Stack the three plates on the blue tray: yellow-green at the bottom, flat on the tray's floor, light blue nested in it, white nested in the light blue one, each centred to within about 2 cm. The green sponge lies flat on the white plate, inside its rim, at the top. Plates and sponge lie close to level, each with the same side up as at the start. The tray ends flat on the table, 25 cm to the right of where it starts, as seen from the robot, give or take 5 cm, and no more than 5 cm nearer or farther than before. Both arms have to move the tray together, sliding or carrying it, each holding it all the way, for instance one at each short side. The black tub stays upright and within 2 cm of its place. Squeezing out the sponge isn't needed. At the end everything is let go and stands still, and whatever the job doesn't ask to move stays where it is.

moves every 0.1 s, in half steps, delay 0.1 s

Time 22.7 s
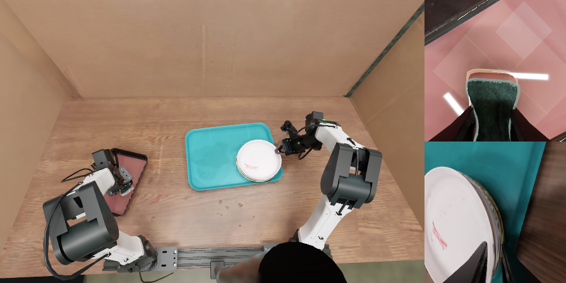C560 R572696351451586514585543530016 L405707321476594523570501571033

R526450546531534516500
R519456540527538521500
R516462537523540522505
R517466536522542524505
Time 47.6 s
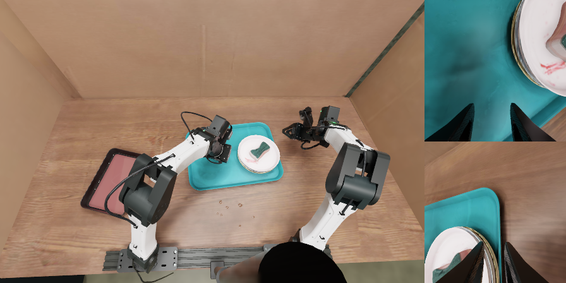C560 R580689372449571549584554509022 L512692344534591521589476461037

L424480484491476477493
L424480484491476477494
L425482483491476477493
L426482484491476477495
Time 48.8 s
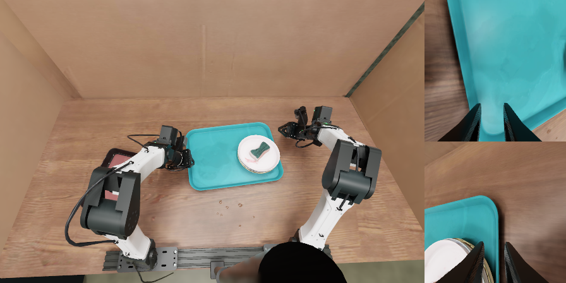C560 R577693378451570552585552511022 L479698338544588521589455502024

R478550510490500505500 L493498496500492487500
R477554509489500504500 L491502495500492487500
R475552508490500502500 L491504495499492489500
R477546512492500503500 L491506495498494490500
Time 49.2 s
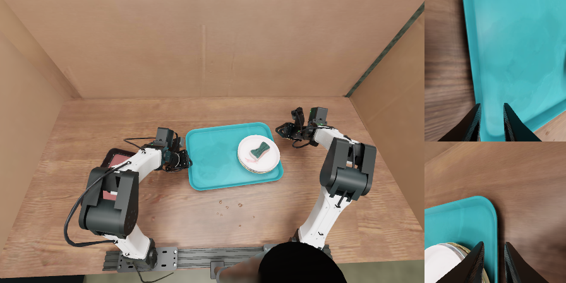C560 R576697379451570552585552511022 L477699338546586522588452506024

R478544510492500503500 L492508493498494490500
R479548509490500502500 L491512492498494490500
R481542507492500503500 L492514491495494490500
R484536507493500502500 L495510490495496490500
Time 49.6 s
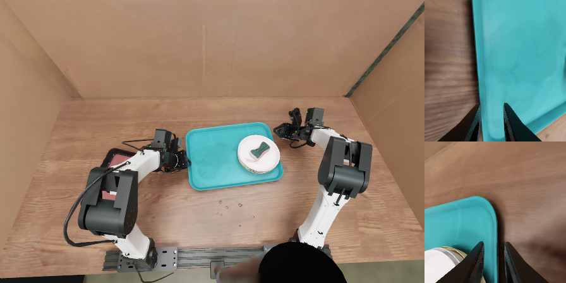C560 R574699380451570552585552510022 L476701338546585524586451509024

R486532507493500502500 L498504493497498492500
R486532504492498503500 L498500493498498493500
R486532504492498503500 L498500493500498494500
R486530504493498502500 L497500495500498494500
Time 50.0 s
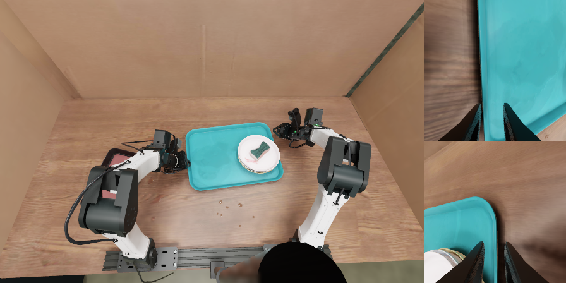C560 R574700380451570552585552510022 L476701338547585523586450510024

R488520505 L498498496
R493504508 L500496500
R499496507 L501496498
R502498504
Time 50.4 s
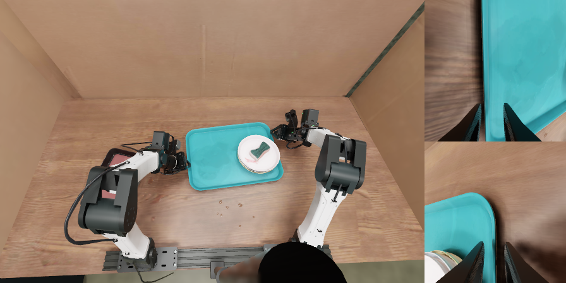C560 R572703381450571549584553510022 L475702337549584523585448511024

L499496502
R500504497 L500496503
L500494503
L500496503
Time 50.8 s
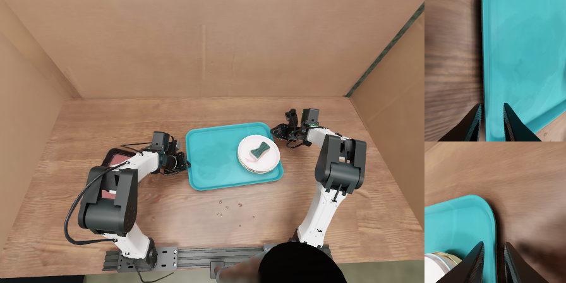C560 R572703381450571550584553509022 L475702337549584523585448511024

L500496503
L499496502
L500496503
L500496503
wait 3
R496498499 L496498499
R490494499 L491498498
R485504505 L497510500
R482512511 L506522502
R483516514 L510530501
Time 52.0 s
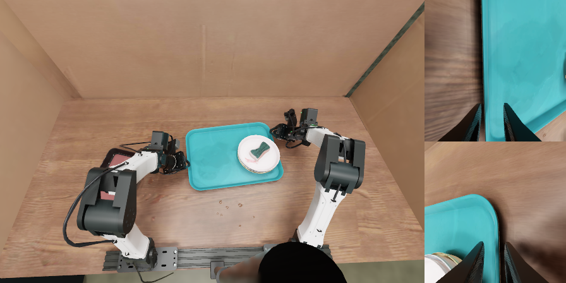C560 R571704381450571549584553509022 L475701338549583525584447510024

R488514516 L511538494492500501500
R494504519 L509542487489500501500
R499496520 L510538485490502502500
R500494518506500500500 L510532485490502502500
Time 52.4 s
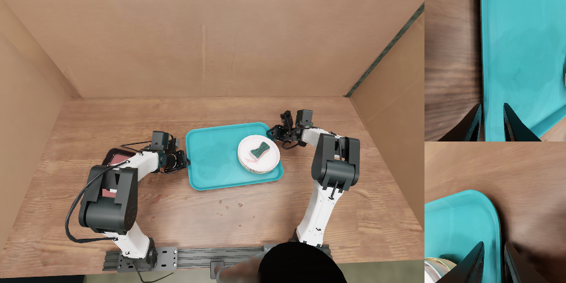C560 R568707382449572547584554508022 L475702340549583527584447510024

R501494514 L509530487490502502500
R500496513 L509532487490502502500
R498500514 L508534488493502502500
R498500514506500500477 L506532490493502502476
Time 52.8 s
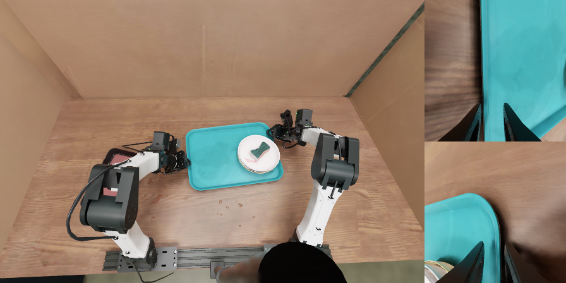C560 R568707382449572548584554508022 L476703340549583527584447510024

R500500513506500500477 L505530485492502503476
R499496510504500501494 L504530483490502502494
R502496510504500498494 L503528484490502502500
R503496508504502498494 L503528484490502502500
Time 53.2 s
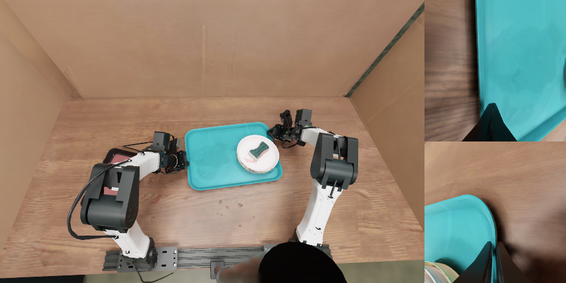C560 R568708383449571548584554509007 L476703340549583527584446510000

R503494508 L503526484490502502500
R508486507 L506512487493502502500
R510476506 L509492489
R520470504 L517482496
